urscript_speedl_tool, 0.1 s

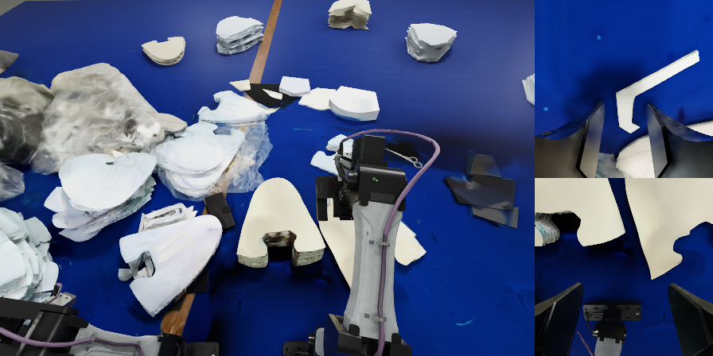R 177 560 322, 1 89 45, 100 0 0, 87. L -613 858 74, 7 98 20, 95 -1 -30, 43. Camera 873, -1 78 62, 100 1 0

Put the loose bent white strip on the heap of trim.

speedl(in_tool([0.000, 0.000, 0.000, 0.00, 0.00, 0.00]), a=5) # right
rq_move(0) # right
speedl(in_tool([0.000, 0.008, 0.001, -0.02, -0.01, -0.04]), a=5) # left
rq_move(255) # left
